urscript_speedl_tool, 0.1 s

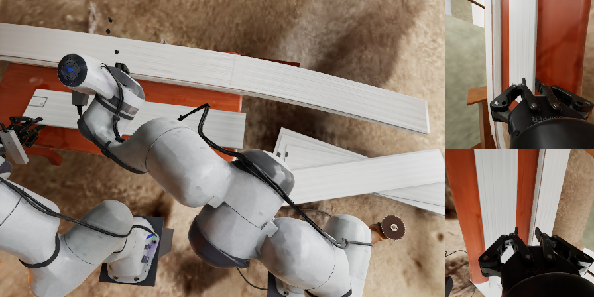R -329 745 437, -4 92 40, 11 -39 91, 48. L -748 912 377, 34 59 74, -7 80 -60, 29. Camera 948, 0 96 28, 100 0 0

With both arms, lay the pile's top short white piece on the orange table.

speedl(in_tool([-0.004, 0.003, 0.001, 0.02, 0.01, 0.00]), a=5) # right
rq_move(116) # right
speedl(in_tool([0.026, 0.005, -0.102, 0.01, -0.03, 0.02]), a=5) # left
rq_move(116) # left
